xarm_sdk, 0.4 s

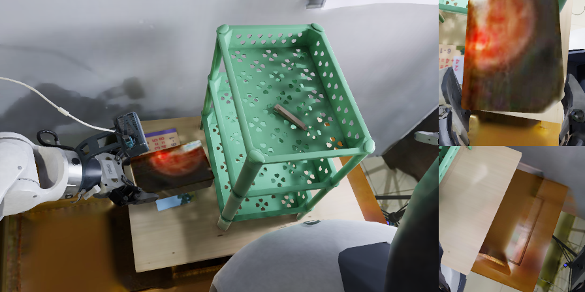R 353 -447 259, 74 30 -60, 37 -93 0, 126. L 338 168 216, 13 -82 -55, -98 -17 3, 90. Camera 30 197 858, 47 -23 -85, -22 -96 15
right.set_servo_cartesian([352.7, -446.6, 259.2, -179.9, -53.2, 21.7])
right.set_gripper_position(850)
left.set_servo_cartesian([337.6, 168.3, 215.9, 177.4, -56.3, -77.9])
left.set_gripper_position(607)

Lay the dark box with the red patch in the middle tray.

left.set_servo_cartesian([367.4, 160.5, 271.6, 179.6, -55.9, -75.3])
left.set_gripper_position(328)
